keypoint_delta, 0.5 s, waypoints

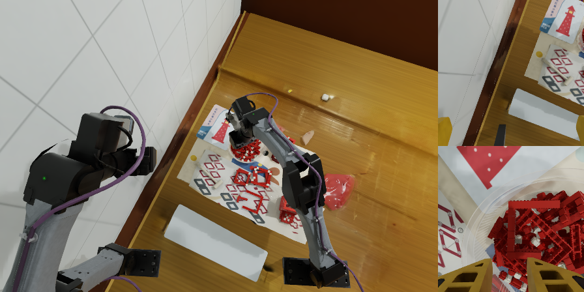R 86 909 374, -18 98 8, 87 12 48, 22. L -221 588 206, 3 88 48, 100 -1 -5, 93. Camera 997, 1 93 36, 100 -1 0

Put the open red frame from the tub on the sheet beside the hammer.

R495529505505500504498499499 L500500500
